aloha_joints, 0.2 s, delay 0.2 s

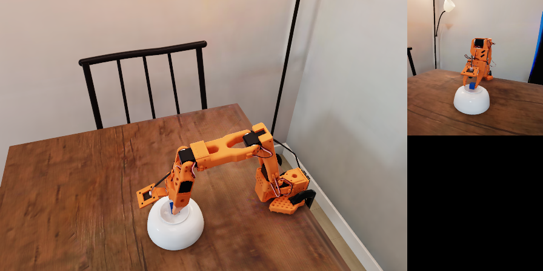R joints 1 16 -10 72 -86, 255 -17 69, 21 -2 -98, 2 100 -2, 35. Camera 316 393 648, -23 -71 -67, -95 31 0
[0.017, 0.282, -0.183, 1.248, -1.507, 0.31]

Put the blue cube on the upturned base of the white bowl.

[0.004, 0.221, -0.301, 1.423, -1.510, 0.32]
